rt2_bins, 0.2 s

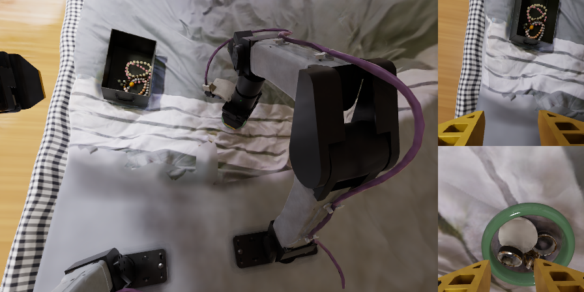R 341 -139 22, -7 8 -99, 77 -63 -10, 29. L 277 218 318, 50 -1 -87, -1 -100 1, 39. Camera 72 -4 591, 32 -12 -94, -15 -99 8

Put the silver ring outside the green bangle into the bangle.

0 129 127 137 128 128 129 179 128 128 128 128 128 128 152
